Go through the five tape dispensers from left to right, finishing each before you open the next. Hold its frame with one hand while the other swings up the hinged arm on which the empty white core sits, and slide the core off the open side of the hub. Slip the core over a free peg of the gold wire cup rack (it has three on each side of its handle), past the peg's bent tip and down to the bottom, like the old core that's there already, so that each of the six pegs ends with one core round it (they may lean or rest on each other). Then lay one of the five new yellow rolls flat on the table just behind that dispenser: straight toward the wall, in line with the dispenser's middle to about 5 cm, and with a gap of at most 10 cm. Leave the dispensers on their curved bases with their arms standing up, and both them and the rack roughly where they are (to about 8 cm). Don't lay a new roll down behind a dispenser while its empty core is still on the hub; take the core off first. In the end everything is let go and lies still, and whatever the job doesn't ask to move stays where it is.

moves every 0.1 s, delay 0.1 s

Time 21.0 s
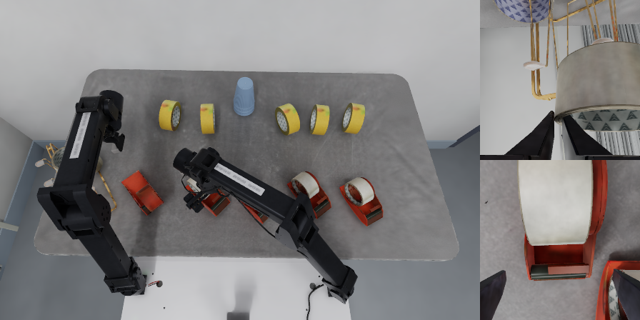C565 R480708315500600501571499571086 L378678343418557494504495400006

L503545499507490493495
L503547498507490491495
L503547497507489491494
L503542498508490492494
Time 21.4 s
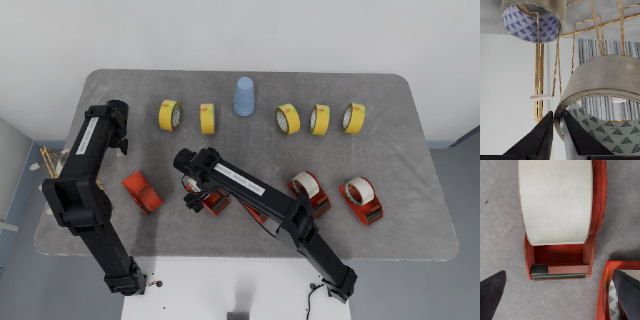C565 R480708315500600501571499571086 L377693341422561488515500401006

L500529499507492499494
L499526500507492499495
L500530501506492498495
L501532503506493497495
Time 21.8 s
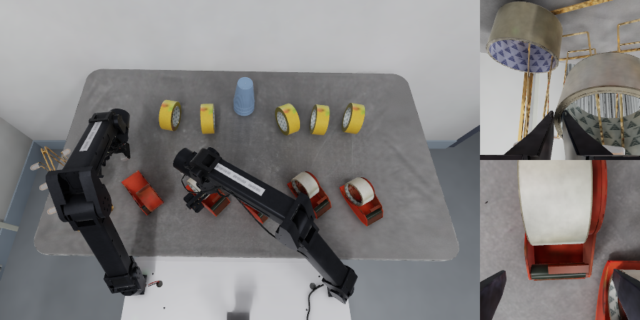C565 R480708315500600501571499571086 L375701340421559483524504403006

L501532504507494496495
L499523502505495498517
L499518502504497499517
L500511501502498499512
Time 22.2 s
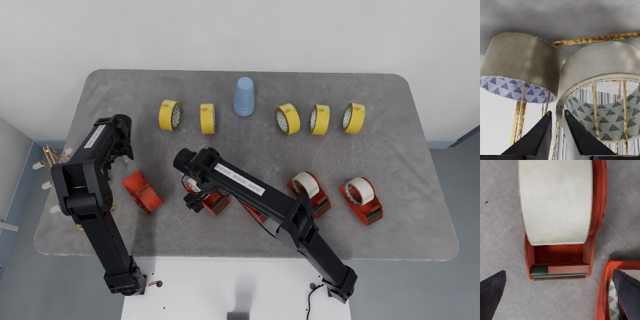C565 R480708315500600501571499571086 L374711341424562481530508405020

L501506501
L501503501
L501502500
L511491502
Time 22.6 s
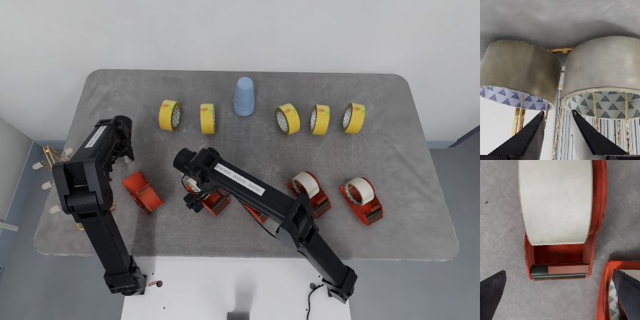C565 R480708315500600501571499571086 L374712341424562481530509405021

L520480505
L524478504503496496500
L521483501504492493500
L515493498505488489500
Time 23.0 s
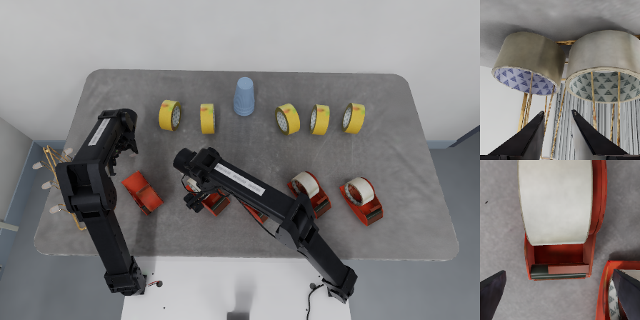C565 R480708315500600501571499571086 L381703343427565481535512407021

L513501496506485487500
L514507496507484486506
L516509496507483486505
L518511498507483485505
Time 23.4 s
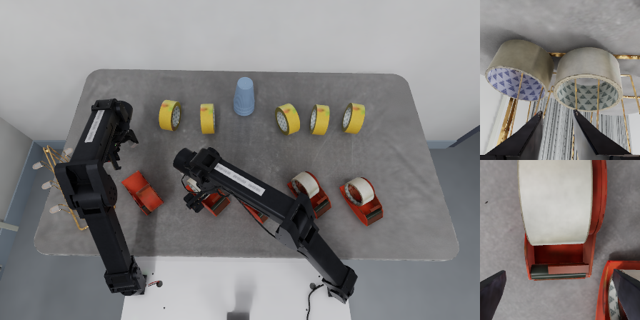C565 R480708315500600501571499571086 L385704343443578475553512416026

L519512498507483485500
L520513499507483486500
L521513501507483486500
L521512503506483485500
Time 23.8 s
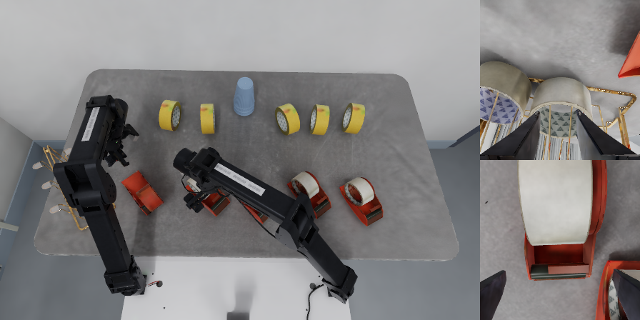C565 R480708315500600501571499571086 L392708343463589473571508431028

L521511504506483485500
L522511505506482485505
L522510507505482485505
L522508509505482485505
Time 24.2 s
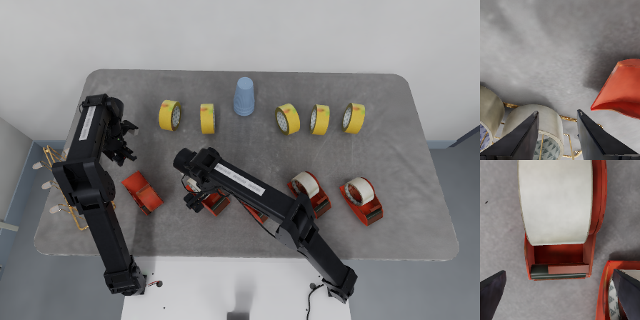C565 R480708315500600501571499571086 L399712345485595474585499448033

L521507509505482485500
L521505512505482485500
L520504514505483485500
L520503516504483485500
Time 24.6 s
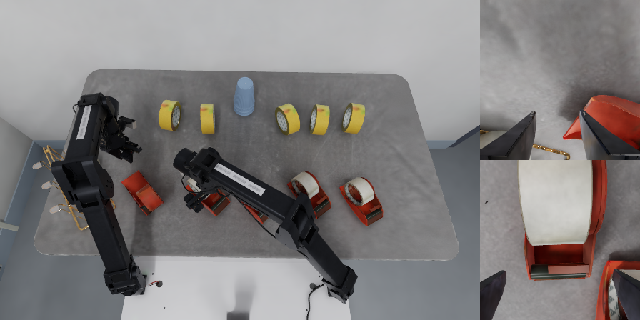C565 R480708315500600501571499571087 L405714349507597478593486467035

L519501518504482484500
L518499518504482484505
L518497519503482484505
L517496521503483484505
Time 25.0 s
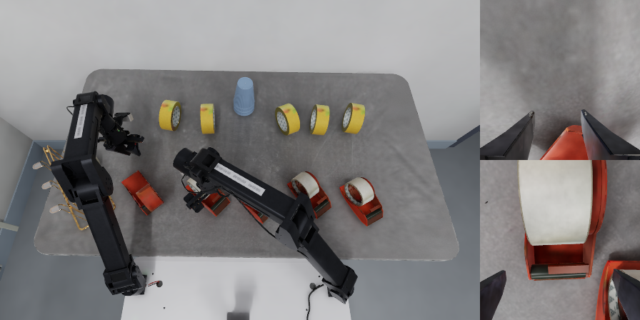C565 R480708315500600501571499571087 L411714356529595487594470487039

L516495521503483484500
L515493521503483484500
L514492524503483484500
L512492525503483483500
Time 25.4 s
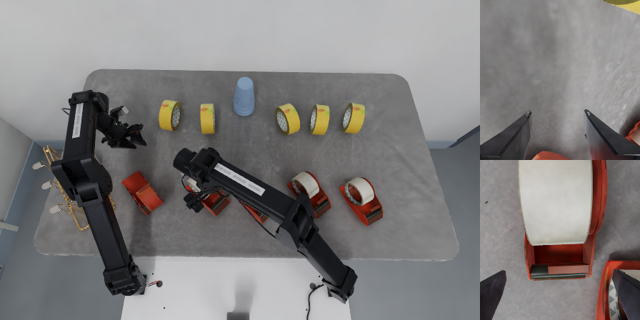C565 R480708315500600501571499571087 L416712363547588498588453506042

L511491525502483483500
L509489526502483483500
L509488526502484483500
L508488526502484482500
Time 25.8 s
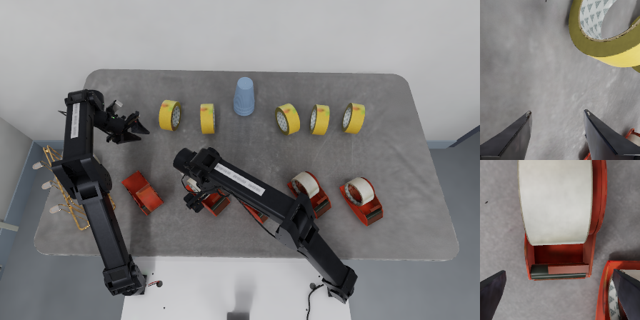C565 R480708315500600501571499571087 L419709372563577512574436523042

L506487527502484482500
L504486528501485482500
L503486529501485482500
L502487528500485482500
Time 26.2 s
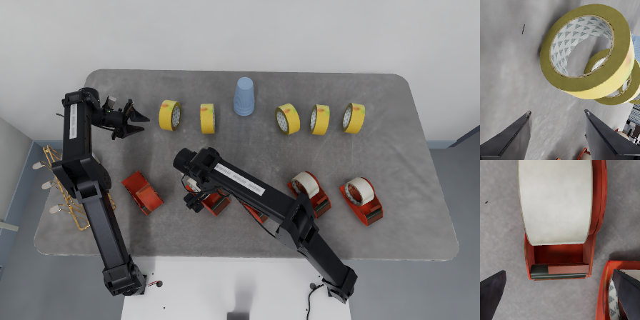C565 R480708315500600501571499571087 L420704381574562526552423536042

L501486530500485482500
L500488529499487481500
L500490526498488482500
L500493517498492487500
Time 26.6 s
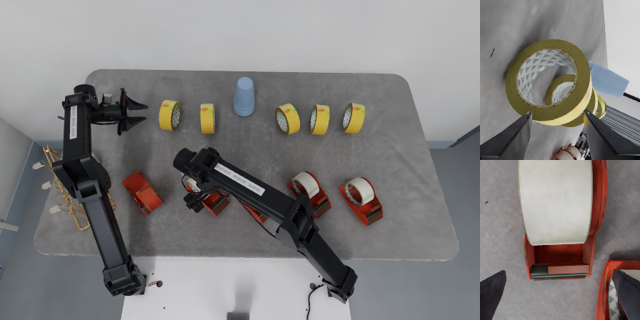C565 R480708315500600501571499571087 L420701391580547538527416546042

L504494514498494487500
L508496513497494485500
L507496510499496489500
L508493508502499495500
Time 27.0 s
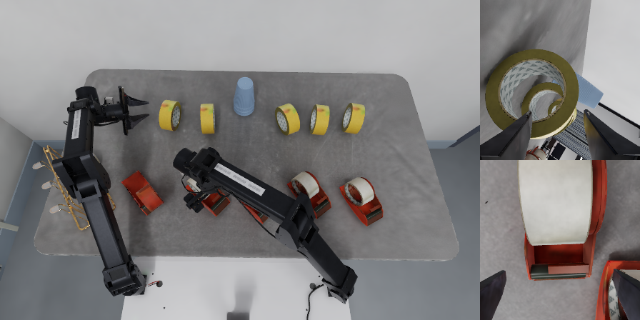C565 R480708315500600501571499571087 L422702395583537543510416554042

L508493506503500499500
L509497505
L509498505
L508499506
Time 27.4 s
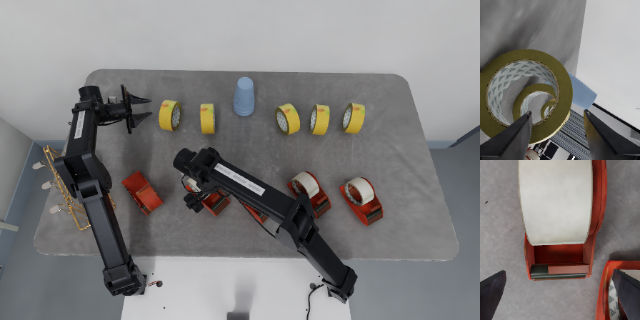C565 R480708315500600501571499571087 L424702396583536543509416553042

L508498506
L506498505
L503498503
L501498502
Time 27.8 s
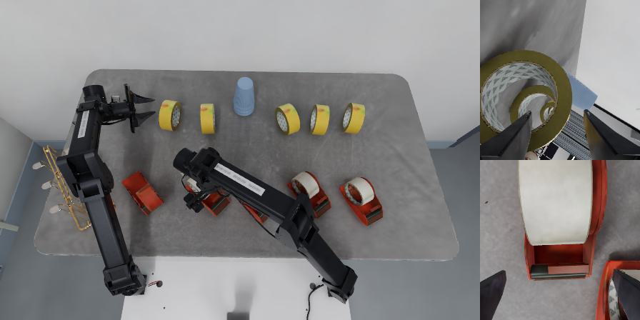C565 R480708315500600501571499571087 L426702397583536543509416553042

L501498502
L501497502
L501497502
L501498501
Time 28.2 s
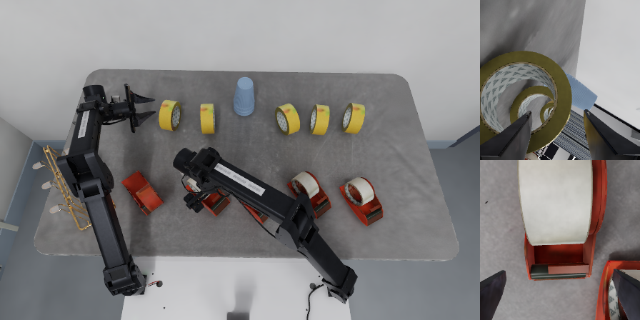C565 R480708315500600501571499571087 L426702398583536543509415552042

L501498501
hold
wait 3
L509503505500501500500
L519507511500502499500
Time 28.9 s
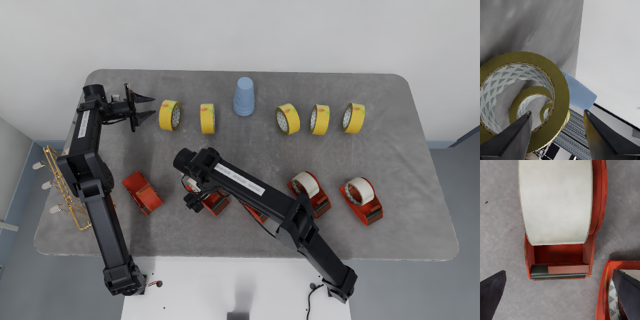C565 R480708315500600501571499571087 L427701398583535544510414551042

L524511513
L522515511
L514511509
L511510508
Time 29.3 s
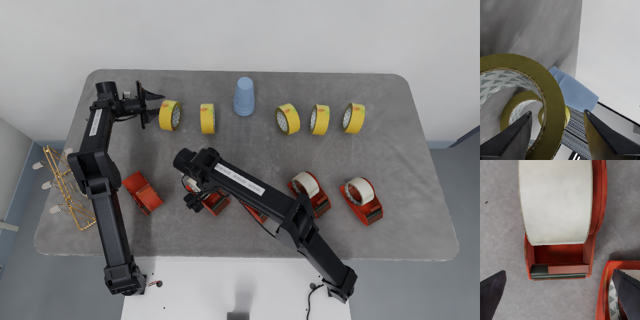C565 R480708315500600501571499571087 L436703402584534542510414550042

L508511506499500500460
L507510504499500500460
L503506502499500500473
L501504501499500500480
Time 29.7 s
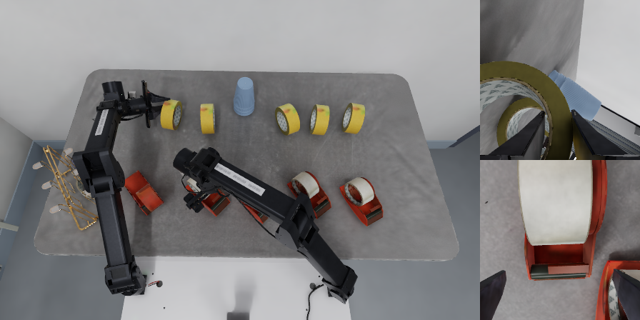C565 R480708315500600501571499571087 L438705404584535542510414550021

L500504500499500500480
L500504500499500500480
L495491500
L490477501
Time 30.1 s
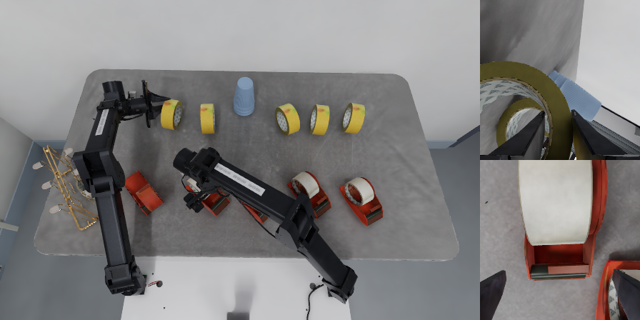C565 R480708315500600501571499571087 L438705405583536542511415551021

L489474499504500505490
L492481496507501510490
L496490491509502515490
L499491487510503517490
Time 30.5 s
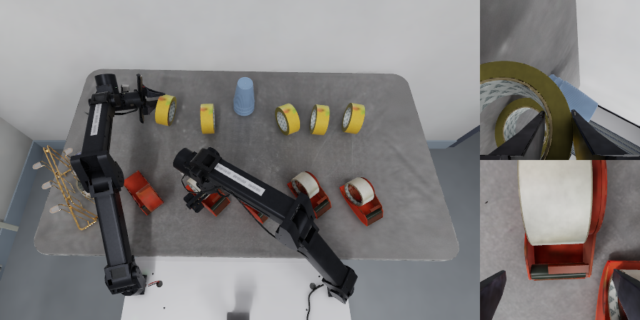C565 R480708315500600501571499571087 L434699404578543544521414547021

L500490483511505519490
L501493480511506520490
L500496476510506520490
L499497476510506520490
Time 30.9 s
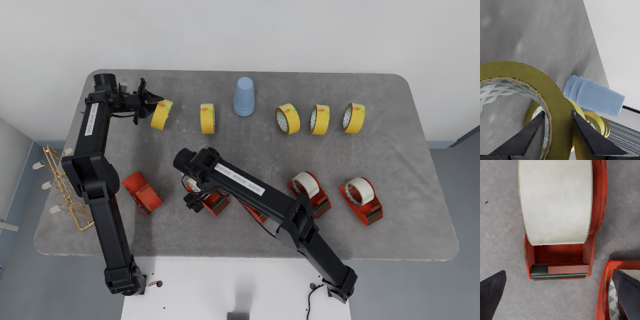C565 R480708315500600501571499571087 L434698396568557545545418536021

L499497477511506520490
L499498477512507520490
L499499478512507520490
L498500479511506520490
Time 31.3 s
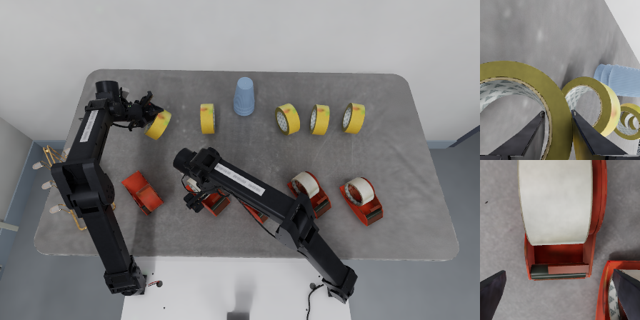C565 R480708315500600501571499571087 L434699385556568547567429523021

L497501479511506520490
L497501479512506520490
L497502480512506520490
L497502482512506521490
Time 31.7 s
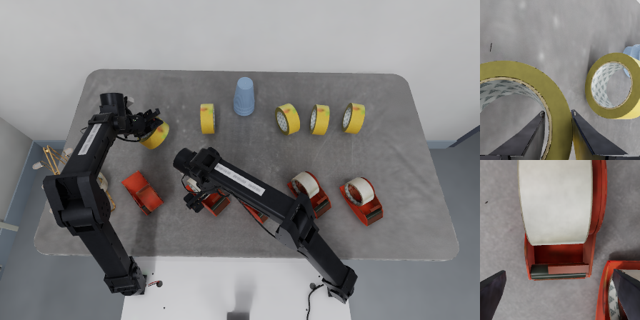C565 R480708315500600501571499571087 L433702375542575551584446511021

L496502482512506521490
L496503483512506520490
L495503485512506520490
L496503487512506521490
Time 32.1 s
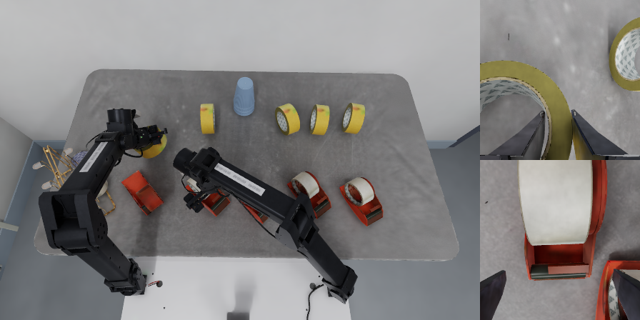C565 R480708315500600501571499571087 L432706366526578557595469499021

L496504492512506521490
L496504496512506521490
L496512501510504517490
L497518504508503513490
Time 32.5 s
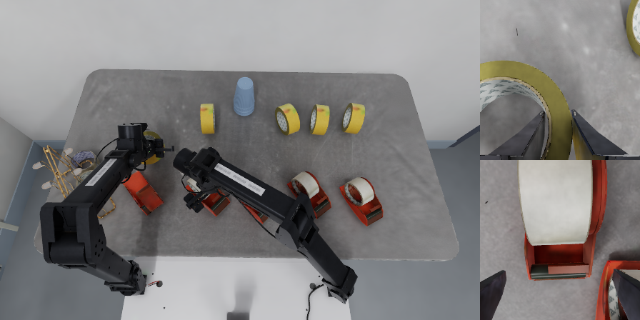C565 R480708315500600501571499571087 L432711361513577563599493489021

L497519506506501507490
L498517506505500503490
L498510506505500501520
L499506505504500501520
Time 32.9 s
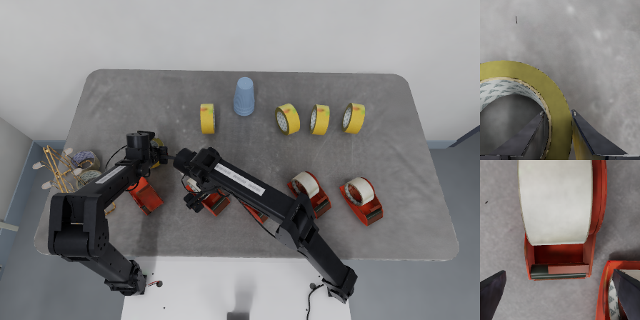C565 R480708315500600501571499571087 L431720362509575565599499487024

L499502504502500501516
L499502500
hold
hold
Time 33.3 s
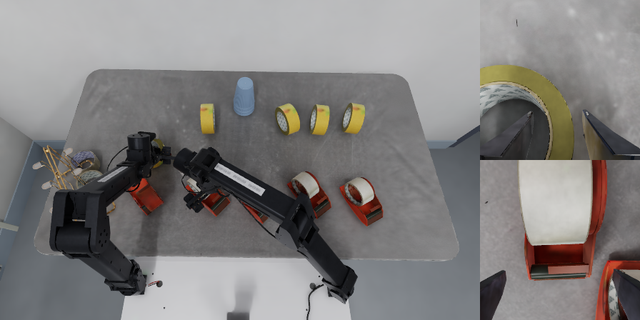C565 R480708315500600501571499571087 L431721363509574567599499487040

L499488493
L498476485
L498473483500504500500
L498479483499508500500
L501490488497514501500
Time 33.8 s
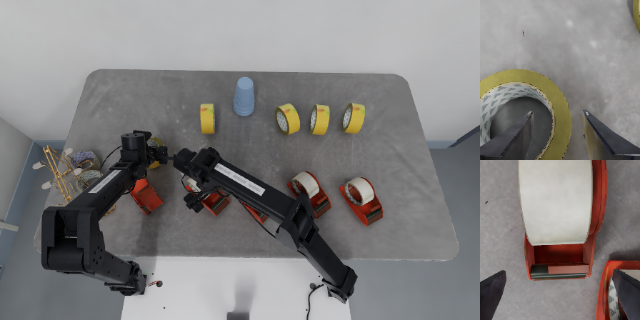C565 R480708315500600501571499571087 L430711358511573567599500484040

L505496493497519501500
L508500495498522502496
L511500495498523502500
L513499495498523502495
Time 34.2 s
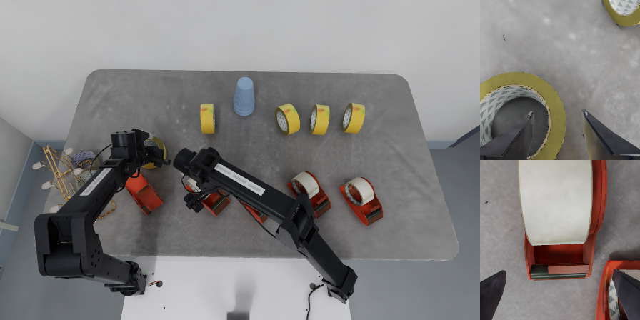C565 R480708315500600501571499571087 L432710357525575561591502460036

L514499495498523501500
L515500494498522501500
L516500493498522501500
L517500493498523501500
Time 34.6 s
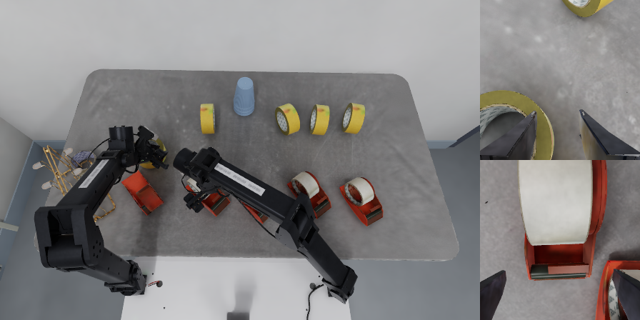C565 R480708315500600501571499571087 L437709356539577551577503436034

L517500493498523501500
L518500492498523501494
L518500491498523501494
L518500491498523500500
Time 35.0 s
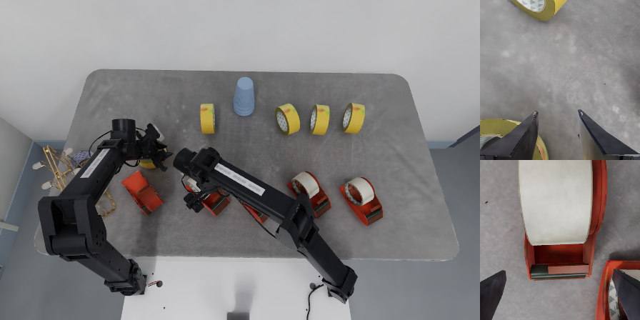C565 R480708315500600501571499571087 L443709355549579537556504417029

L518500490497523500500
L518500490497522500500
L518501489497522500500
L516501488497523500500
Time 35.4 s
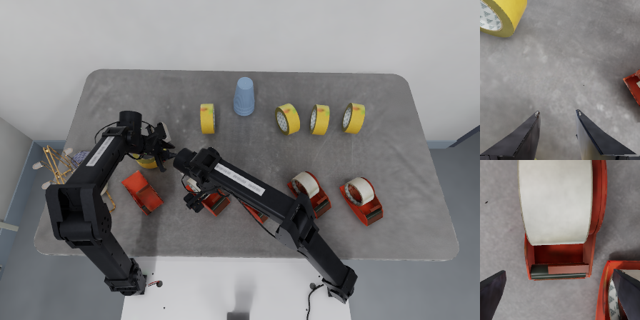C565 R480708315500600501571499571087 L449708354555581521531504405028

L515501487497523500500
L514501486497522500500
L512501485496521500500
L508501487497514499500
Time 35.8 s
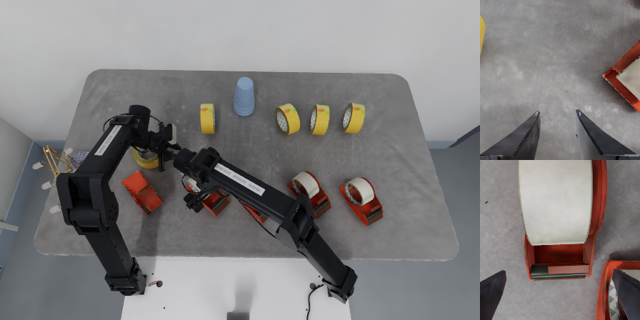C565 R480708315500600501571499571087 L453709351556582505503504400028

L506501488497508499500
L506500489497505499500
L507501489497504499500
L506502488497504499500
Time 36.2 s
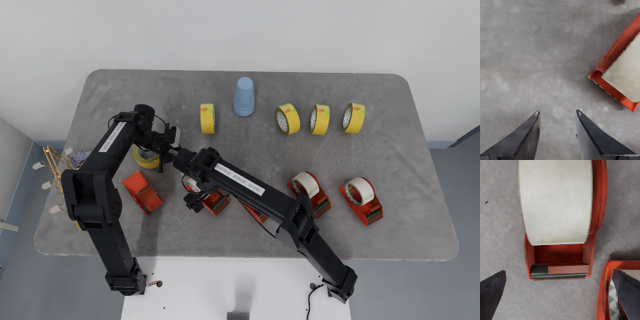C565 R480708315500600501571499571087 L455709349556583500495503400028

L506502488497503499500
L504500491497502499500
L502499494
L501498495
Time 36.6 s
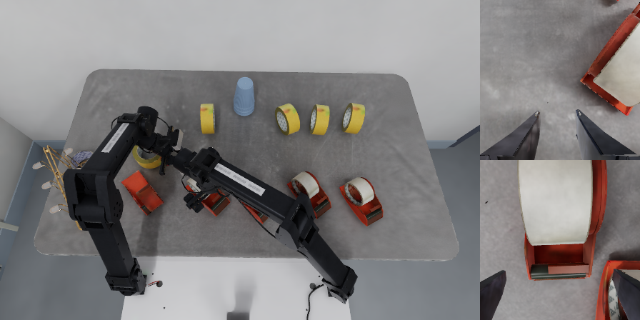C565 R480708315500600501571499571087 L456710347556583497492502400028

L501499495
L501499495
L501499495
L501499496
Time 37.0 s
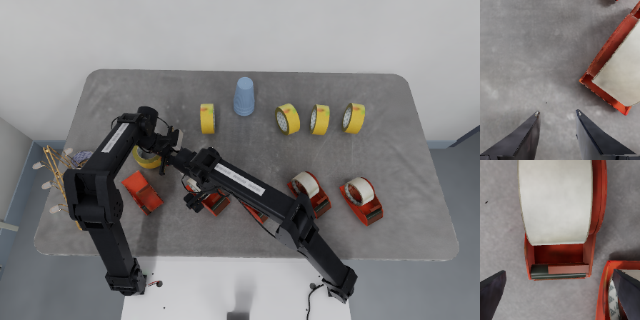C565 R480708315500600501571499571087 L456710346556583496492501400028

L501499498
L501499499
hold
hold
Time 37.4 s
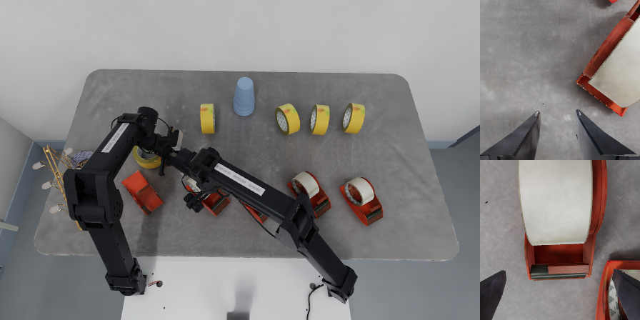C565 R480708315500600501571499571087 L456710346557582496492500400028

hold
R499513501500498500500
R498525502500497500500
R497526503
R497521503
